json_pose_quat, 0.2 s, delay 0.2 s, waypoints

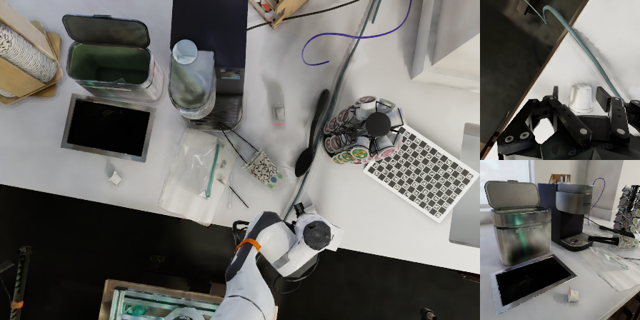R 402 -318 67, 4 -6 -100, 85 53 0, 63. Camera 442 -100 1526, 9 1 -100, 16 -99 1
{"arm": {"position": [0.402, -0.318, 0.067], "rotation": [0.030, 0.484, 0.874, -0.016], "gripper": 0.063}}

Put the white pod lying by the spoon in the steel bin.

{"arm": {"position": [0.423, -0.329, 0.070], "rotation": [0.047, 0.471, 0.881, -0.023], "gripper": 0.064}}
